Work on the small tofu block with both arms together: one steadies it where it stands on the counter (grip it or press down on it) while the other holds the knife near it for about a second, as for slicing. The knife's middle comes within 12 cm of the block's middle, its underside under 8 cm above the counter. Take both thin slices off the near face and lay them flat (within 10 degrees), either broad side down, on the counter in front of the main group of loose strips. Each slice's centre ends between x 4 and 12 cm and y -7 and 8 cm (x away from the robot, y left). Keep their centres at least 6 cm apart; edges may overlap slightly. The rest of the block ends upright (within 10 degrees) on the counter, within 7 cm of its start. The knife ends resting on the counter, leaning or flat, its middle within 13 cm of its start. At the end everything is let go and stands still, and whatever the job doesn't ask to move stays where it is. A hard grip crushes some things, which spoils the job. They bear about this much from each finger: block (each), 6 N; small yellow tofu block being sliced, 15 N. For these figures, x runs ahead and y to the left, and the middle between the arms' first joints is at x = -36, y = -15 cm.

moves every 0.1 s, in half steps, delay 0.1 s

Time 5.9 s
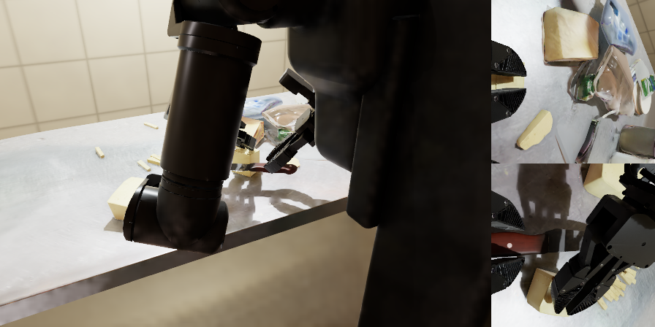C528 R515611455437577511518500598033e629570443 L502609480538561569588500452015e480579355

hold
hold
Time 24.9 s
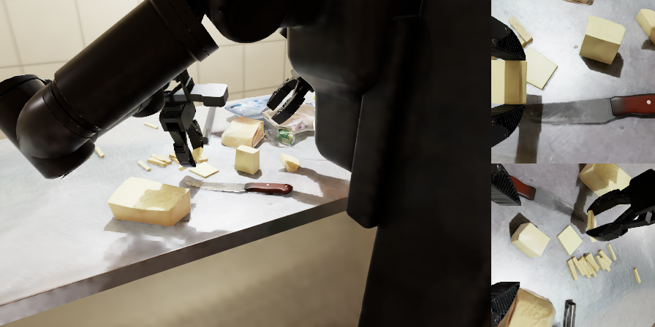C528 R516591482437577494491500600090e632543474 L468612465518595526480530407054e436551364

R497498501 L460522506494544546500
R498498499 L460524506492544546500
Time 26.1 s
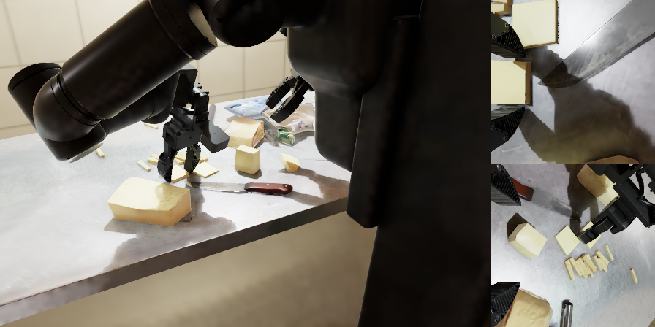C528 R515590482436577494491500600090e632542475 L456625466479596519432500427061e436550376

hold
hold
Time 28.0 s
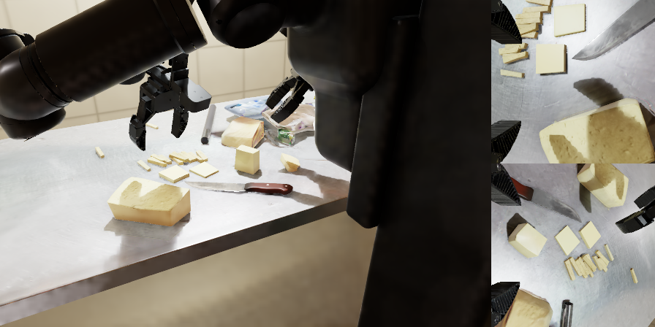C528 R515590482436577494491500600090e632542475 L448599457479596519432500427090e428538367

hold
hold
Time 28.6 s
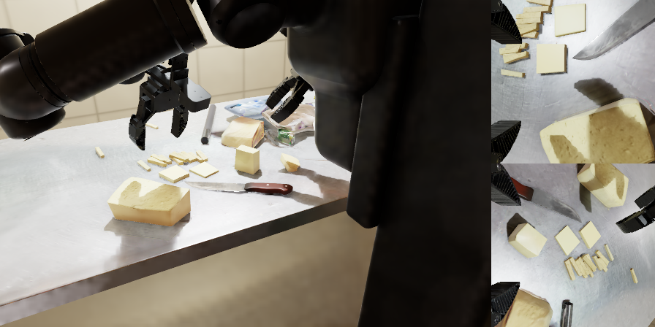C528 R515590482436577494491500600090e632542475 L447599457479596519432500427090e428538367

hold
hold
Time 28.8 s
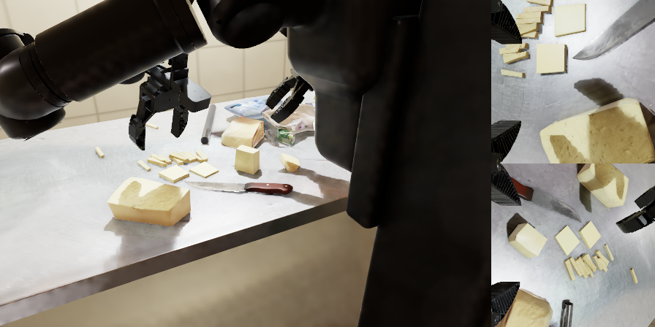C528 R515590482436577494491500600090e632542475 L447599457479596519432500427090e428538367

done
